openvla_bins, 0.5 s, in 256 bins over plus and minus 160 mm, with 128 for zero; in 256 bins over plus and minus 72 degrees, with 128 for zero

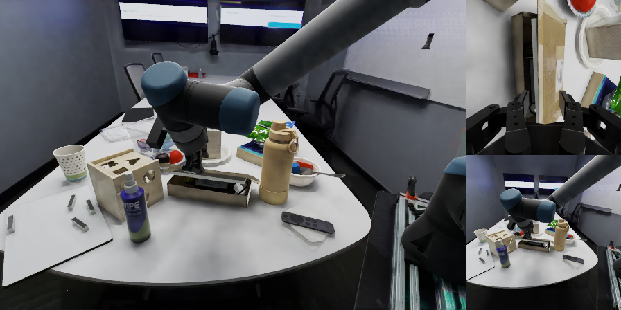R -86 17 621, 10 48 87, 18 -87 46, 40. Camera 446, 3 -90 -43

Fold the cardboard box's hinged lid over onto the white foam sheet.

131 111 117 128 128 128 120
